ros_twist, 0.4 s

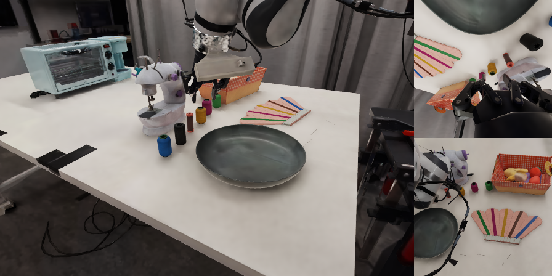R 662 -72 94, 28 -32 -90, 74 67 -1, 57. Camera 390 518 320, 36 -80 -49, -92 -39 -3

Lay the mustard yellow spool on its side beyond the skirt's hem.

twist: {linear: {x: 0.031, y: -0.028, z: -0.087}, angular: {x: 0.00, y: 0.00, z: 0.00}}
gripper: {position: 0.056}
